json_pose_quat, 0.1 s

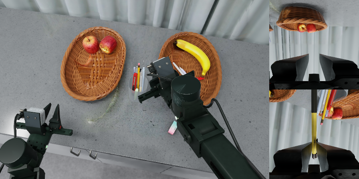R 416 -13 230, 80 46 -39, -53 84 -11, 9. L 284 292 159, 98 -1 -19, 0 100 -1, 24. Camera 93 10 775, 42 5 -90, 14 -99 1
{"right": {"position": [0.416, -0.013, 0.230], "rotation": [0.542, -0.262, 0.791, 0.109], "gripper": 0.009}, "left": {"position": [0.284, 0.292, 0.159], "rotation": [0.635, -0.001, 0.772, -0.004], "gripper": 0.024}}

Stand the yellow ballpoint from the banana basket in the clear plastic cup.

{"right": {"position": [0.424, 0.000, 0.252], "rotation": [0.598, -0.160, 0.776, 0.122], "gripper": 0.000}, "left": {"rotation": [0.635, -0.002, 0.773, -0.005], "gripper": 0.025}}
